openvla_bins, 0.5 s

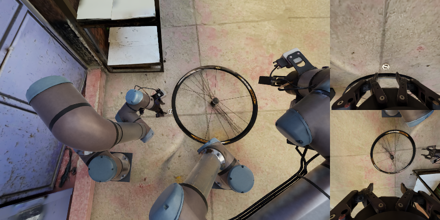R 402 -109 594, 6 -23 97, -100 -8 5, 88. L -6 -9 1031, 49 18 85, -15 -95 29, 61. Camera 1083, -4 -28 -96

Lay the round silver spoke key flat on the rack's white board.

128 128 128 128 128 128 255 146 134 159 128 128 128 173
